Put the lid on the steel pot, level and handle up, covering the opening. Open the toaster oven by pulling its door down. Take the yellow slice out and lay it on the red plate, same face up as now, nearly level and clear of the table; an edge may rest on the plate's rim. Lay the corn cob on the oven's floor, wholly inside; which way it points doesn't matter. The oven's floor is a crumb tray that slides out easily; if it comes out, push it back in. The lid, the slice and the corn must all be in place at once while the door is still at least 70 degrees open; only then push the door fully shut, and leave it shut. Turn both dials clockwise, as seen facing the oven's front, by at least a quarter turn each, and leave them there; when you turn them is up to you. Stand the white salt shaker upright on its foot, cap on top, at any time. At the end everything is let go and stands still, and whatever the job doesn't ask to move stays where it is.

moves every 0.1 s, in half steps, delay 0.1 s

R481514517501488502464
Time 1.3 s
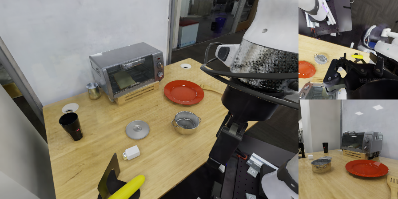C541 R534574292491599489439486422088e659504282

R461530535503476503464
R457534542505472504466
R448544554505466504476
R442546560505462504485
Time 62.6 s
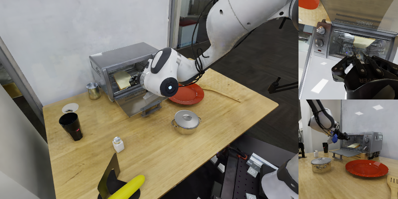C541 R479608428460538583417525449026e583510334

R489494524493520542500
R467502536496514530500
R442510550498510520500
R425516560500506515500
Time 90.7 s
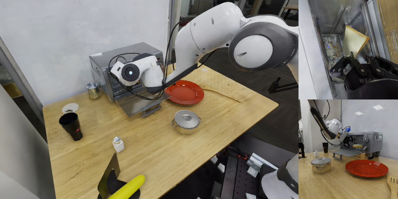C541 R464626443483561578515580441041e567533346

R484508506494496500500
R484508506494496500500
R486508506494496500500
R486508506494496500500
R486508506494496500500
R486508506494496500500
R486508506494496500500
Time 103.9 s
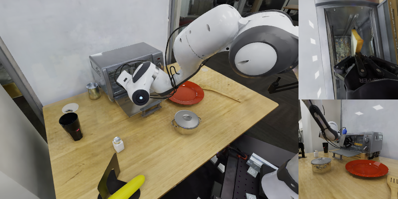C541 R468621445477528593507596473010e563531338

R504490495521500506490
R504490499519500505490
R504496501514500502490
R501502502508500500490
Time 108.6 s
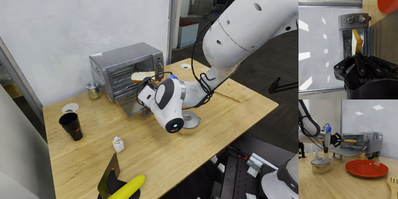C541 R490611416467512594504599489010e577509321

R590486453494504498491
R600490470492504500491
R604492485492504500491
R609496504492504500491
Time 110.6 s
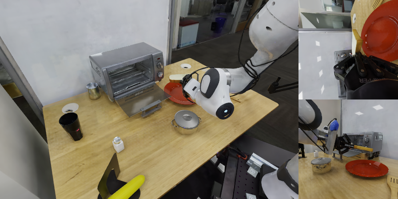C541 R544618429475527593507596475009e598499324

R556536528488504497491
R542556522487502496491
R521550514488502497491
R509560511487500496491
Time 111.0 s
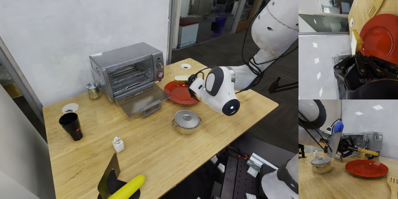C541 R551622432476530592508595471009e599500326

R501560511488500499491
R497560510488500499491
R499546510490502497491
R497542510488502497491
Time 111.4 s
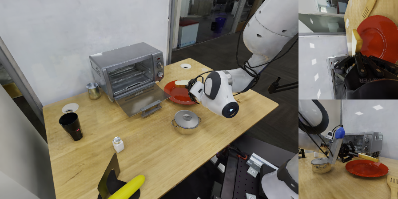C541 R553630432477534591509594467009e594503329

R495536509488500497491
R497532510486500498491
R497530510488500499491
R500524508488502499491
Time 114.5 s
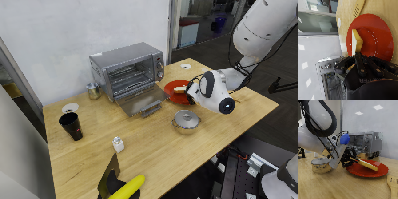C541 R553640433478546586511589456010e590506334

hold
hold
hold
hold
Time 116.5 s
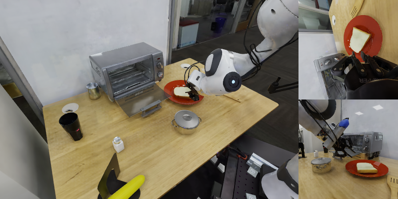C541 R550628423479564574519577438030e603498326

R470478392496496499500
R469480396497496497500
R472480401497496497500
R473478403497496497500
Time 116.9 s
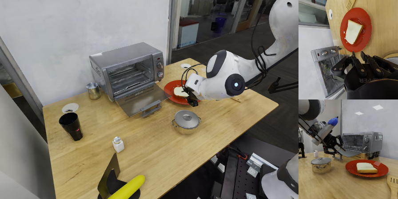C541 R543627408477568570523574436030e608496319

R475478404497496497500
R476478406497498497500
R477480404497498497500
R477480404497498497500
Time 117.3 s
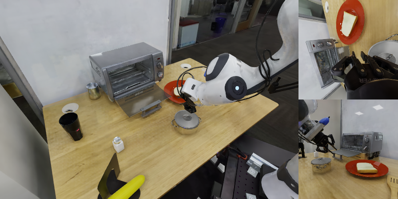C541 R537626396475571566526571434030e611494315

R478482407499498498500
R480482409499498496500
R482482410499498496500
R483482412500498494500
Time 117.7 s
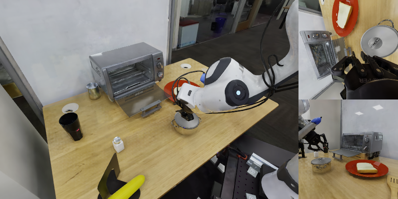C541 R529625380473574562531567433030e613493311

R485484413498498493500
R485484413498498493500
R487486413497498495500
R487486413498498493500
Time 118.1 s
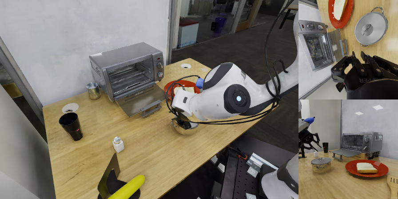C541 R522624366471577557535564432030e615493307

R487488413498500493500
R486488415498500493500
R486488415498498493500
R488490418498498493500
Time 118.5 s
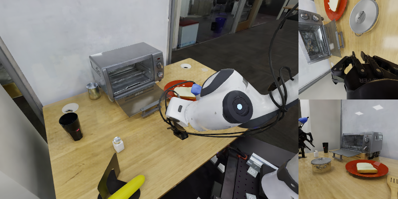C541 R516623352470579553539561431030e616493305

R487490420498498493500
R483488420498498493500
R481488420498498493500
R478488421498498491500
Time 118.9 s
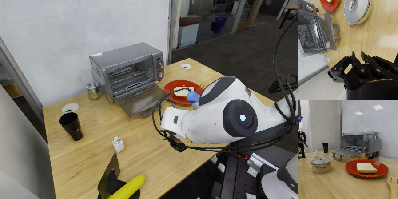C541 R511622339469581549543558431030e615493303

R476490421496498491500
R475494420496498491500
R474498422496498491500
R474502422497500489500
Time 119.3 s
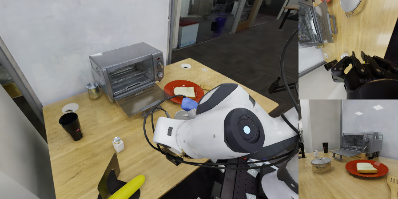C541 R505620327468583546546556431030e615493302

R472504422495500488500
R471504419495498488500
R471504419495498488500
R471506419495498488500
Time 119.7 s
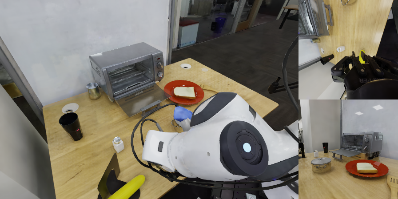C541 R498618312468585541550552431030e611493301

R473506420495498488500
R471508419496498486500
R471508419496498486500
R473510424496498486500
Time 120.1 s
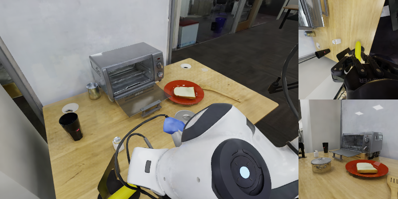C541 R492617299468587536554548431030e606494300

R475530447497500489500
R479548471499500489500
R486552490501502490500
R491554504501504490500
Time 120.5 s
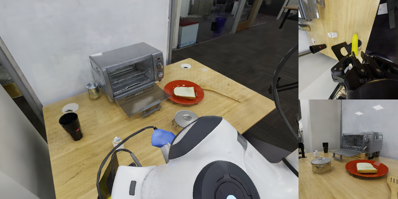C541 R487620290469589533557545431030e599496299

R493548510502504494500
R496542515503504497500
R497536518502506499500
R500532516501506498500
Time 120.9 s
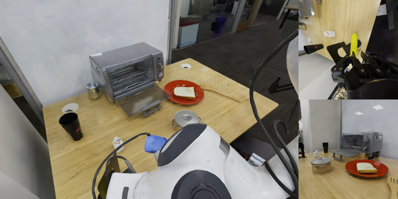C541 R485626290471590533559544432030e593498299

R500528515501506498500
R500526515501506498500
R500526515502506499500
R501524513502508501500
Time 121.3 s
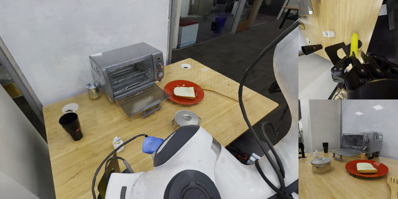C541 R484629292471590532559543432030e590499300

R503520511502508501500
R506516508500508500500
R506510508500506500500
R508508508502506501500
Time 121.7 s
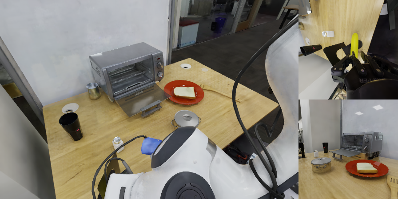C541 R483631292471590533559544432030e588500300

R508508508502506499500
R510508509502506499500
R510508509502506499500
R510508509502506499500
R510508509502506499500
R510508509502506499500
R510508509502506499500
R510506507502506499500
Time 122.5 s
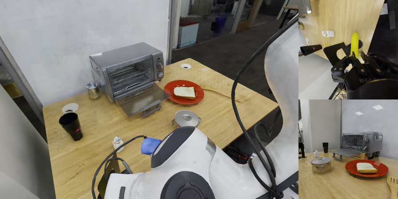C541 R483631292471590533559544432030e588500300

R509504505
R508502502
R508500500
R506498502
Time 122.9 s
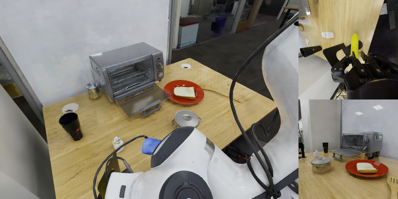C541 R483632293472590533558543431030e588500300

R506498502
R506498502
R506498502
R506498502
R506498502
R504498501
R504498501
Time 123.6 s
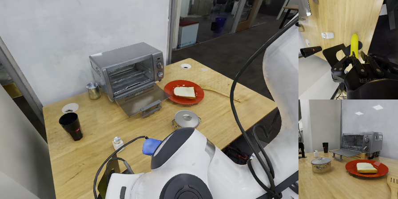C541 R484632293472590534557544431030e588500300

hold
hold
hold
R496510507500500500528
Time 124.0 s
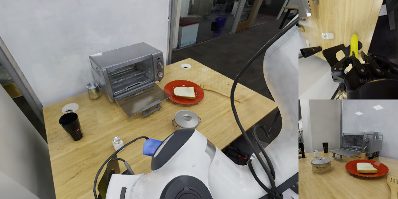C541 R484632293472590534557544431030e588500300

R492524514500500500528
R486538519500498500526
R483550518498498499517
R477556514496498501508
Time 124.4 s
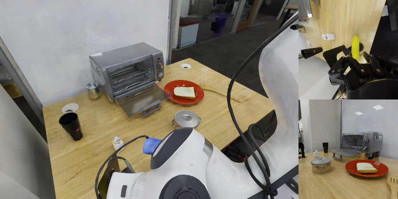C541 R484634296473589536557545432054e586501300

R475556509494498500500
R476544504494498500500
R477540502493498502500
R479534500493498502500
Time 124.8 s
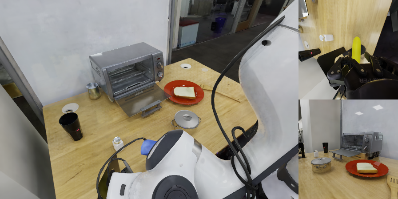C541 R482641299473589536558545432058e581503301

R481534501493498502500
R484526500494498500500
R484524498494498500500
R484524498495498503500
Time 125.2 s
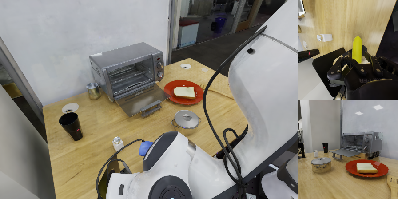C541 R481644300473589536558545432058e578505301

R484526500495498503500
R485528500493498502500
R486528498494498500500
R487522496494498500500
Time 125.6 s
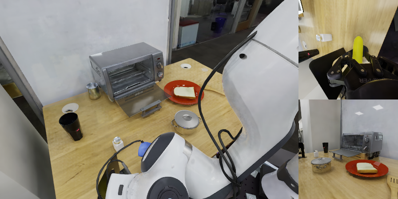C541 R480646301473589536557545432058e576507302

R487516494494498500500
R490512493493498502500
R491510493493498502500
R491508493493498502500
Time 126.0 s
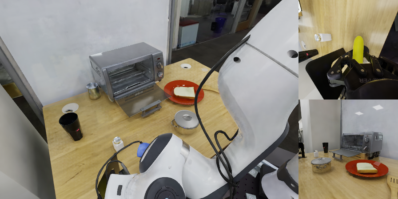C541 R479648301473589536557545432058e575507302

R493508494494498500500
R493508494494498500500
R493508494494498500500
R493508494494498500500
R493510494494498500500
R495508495
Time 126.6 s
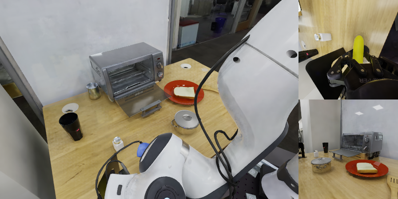C541 R479648301472589536557545432058e575507302

R497508497
R497504497
R497504497
R497502497
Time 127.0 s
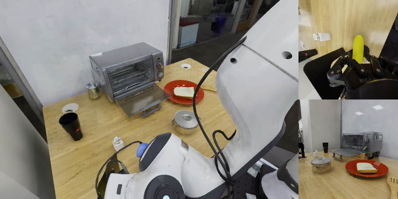C541 R479648300472590535557544431058e574508302

R499504498
R499504496
R499504496
R499504498
R499502498
R499502498
hold
R499502496
R499502496
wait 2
R499502498500498500460
R501502498500498500460
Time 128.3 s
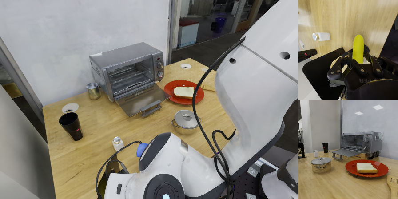C541 R479649300472590534557544431057e574508302

R500500500500498500460
R500500500500500500460
R500500500500500500461
R500500500500500500463
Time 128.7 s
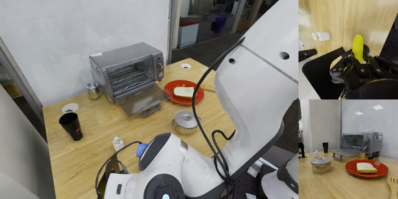C541 R478649300472590534557544431037e574508302

R500500500500500500463
R500500500500500500463
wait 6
R509484505
R519466507
R537440523
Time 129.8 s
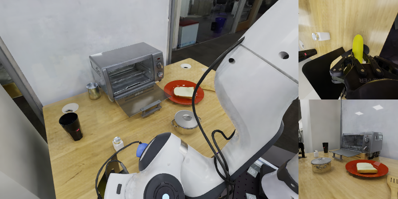C541 R478648300472590534557544431037e575508303

R558414537
R579396559
R592386573502502499490
R582402585504504501490
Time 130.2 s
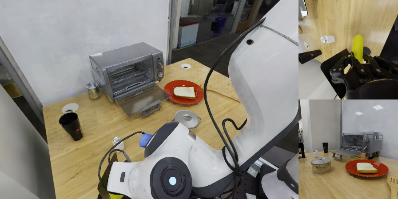C541 R482640306472590534557544431037e582503304

R566424589505504504490
R551446585505506504490
R536460587507506504490
R525468590507506504490
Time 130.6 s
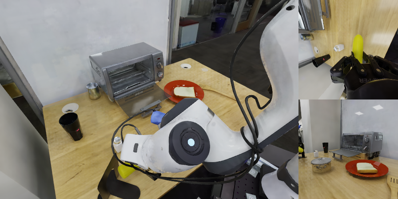C541 R488629319471588538554548431037e594498305

R516470592509506507490
R515476566505504505490
R510474567507504506490
R507472571507506506490
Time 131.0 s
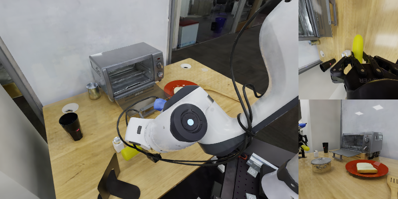C541 R489627331471586542552551431037e596497307

R504468582508508508490
R503472565506508508490
R501472569506508508490
R500470573506508508490
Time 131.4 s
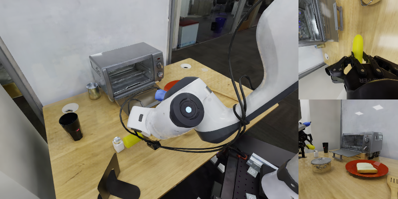C541 R489624343471583547549555432037e597497309

R497468584507510510490
R499474564506508510490
R496476565506508510490
R495478571506508510490
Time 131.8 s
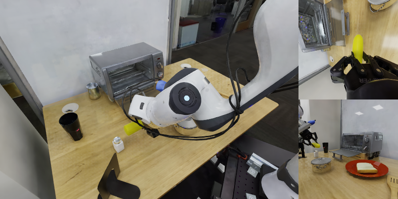C541 R489621355470581551545559433037e597497311

R493476583507510510490
R494482565504508507490
R491484568504508507490
R490484572506508508490
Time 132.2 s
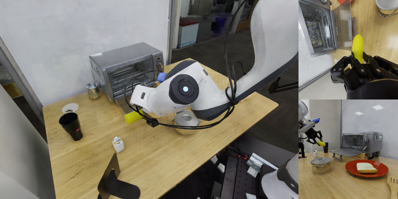C541 R489618366469578555541563434037e597497312

R488482586508508508490
R490488566504506507490
R489488570504506507490
R488486573506508510490
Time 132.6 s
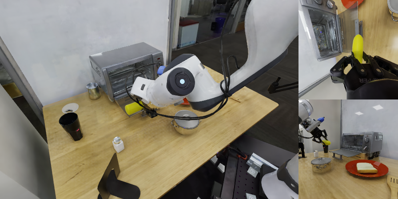C541 R489615377470575559538567436037e596498315

R486482586507508510490
R488488565504506509490
R483492568506504508490
R480494573508502508490
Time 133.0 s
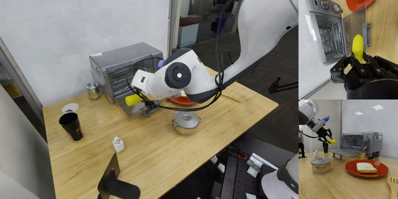C541 R488613388469571563534570437037e593499317

R476494578509500511490
R471496588511498511490
R470498593511496511490
R469500587511496511490
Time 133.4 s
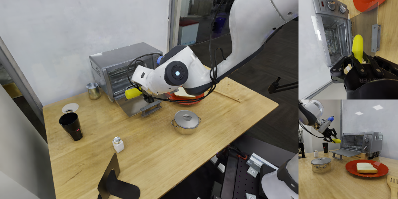C541 R486612400466566567532575442037e590502321

R467500588511496511490
R463502589511496511490
R463500581511496511490
R458504582509494511490
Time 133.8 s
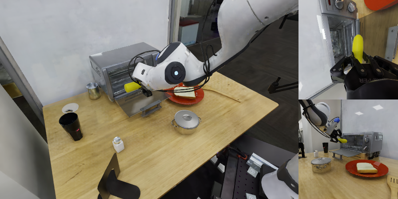C541 R483612413462560571531580449037e585506326

R453506585509494511490
R462504562506496510490
R457508558504496509490
R449512554504494507490
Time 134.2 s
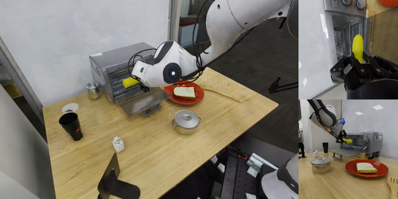C541 R480613424459555573529584454037e580511331

R443514557504494507490
R440516560502492507490
R441520554500492506490
R444522551500492506490
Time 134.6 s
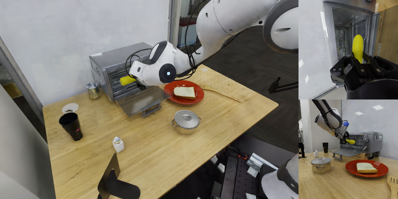C541 R474615433456552573529585457037e575517336

R451522542498492506490
R455524535497492503490
R461524529495494503490
R464522523493494502490
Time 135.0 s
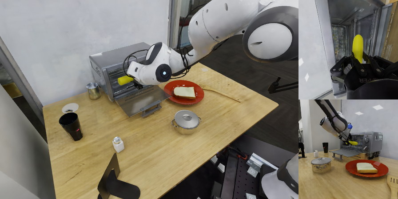C541 R469619439454552572530586458037e571524341

R471514515496494501490
R474512511496494501490
R477510508
R479510509
